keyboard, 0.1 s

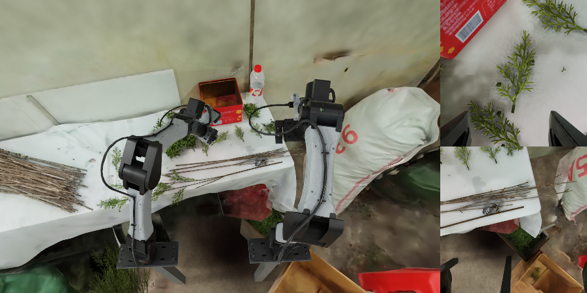R 214 629 472, -2 89 46, 100 1 2, 98. L -69 850 655, 36 83 43, 76 0 -64, 61. Camera 938, -2 82 57, 100 3 0

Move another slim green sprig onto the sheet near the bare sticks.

L> d1 f3
